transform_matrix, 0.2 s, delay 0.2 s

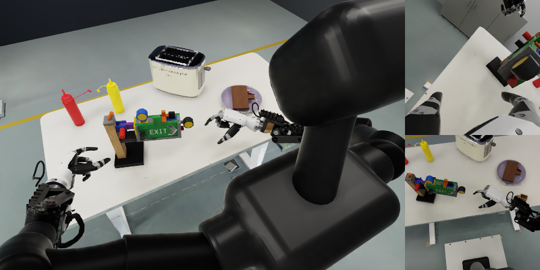R 419 -50 114, -2 93 -37, 78 25 58, 73, tips -21 99 189, -18 186 200, -34 117 152, -55 123 145, -76 129 139. L 438 330 204, 26 -95 -14, 93 29 -23, 72, tips 19 113 169, 20 215 181, 30 145 130, 52 150 125, 74 154 119. Camera -105 274 811, 58 -31 -75, -47 -88 0
right matrix: -0.628 0.778 -0.019 0.419 0.277 0.246 0.929 -0.050 0.728 0.578 -0.370 0.114; gripper: 0.073; thumb: -0.021 0.099 0.189; index: -0.018 0.186 0.200; middle: -0.034 0.117 0.152; ring: -0.055 0.123 0.145; little: -0.076 0.129 0.139
left matrix: -0.263 0.928 0.265 0.438 0.072 0.293 -0.953 0.330 -0.962 -0.232 -0.144 0.204; gripper: 0.072; thumb: 0.019 0.113 0.169; index: 0.020 0.215 0.181; middle: 0.030 0.145 0.130; ring: 0.052 0.150 0.125; little: 0.074 0.154 0.119

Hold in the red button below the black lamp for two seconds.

done
